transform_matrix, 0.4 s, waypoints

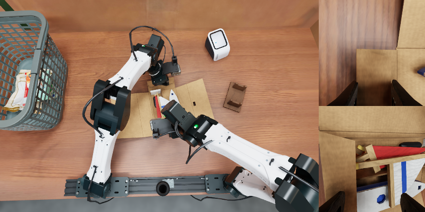R 245 -21 80, 39 24 -89, 89 14 43, 54. L 444 -9 32, -1 -43 -90, -98 -16 8, 31. Camera 60 30 793, 33 -1 -95, -3 -100 0
right matrix: -0.230 0.892 0.388 0.245 0.959 0.141 0.244 -0.021 0.163 0.429 -0.889 0.080; gripper: 0.054
left matrix: 0.178 -0.984 -0.007 0.444 -0.887 -0.158 -0.434 -0.009 0.426 0.084 -0.901 0.032; gripper: 0.031

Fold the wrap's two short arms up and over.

right matrix: -0.241 0.913 0.329 0.251 0.939 0.134 0.316 -0.028 0.244 0.385 -0.890 0.101; gripper: 0.000
left matrix: 0.171 -0.985 -0.008 0.446 -0.890 -0.151 -0.431 -0.008 0.424 0.081 -0.902 0.032; gripper: 0.026
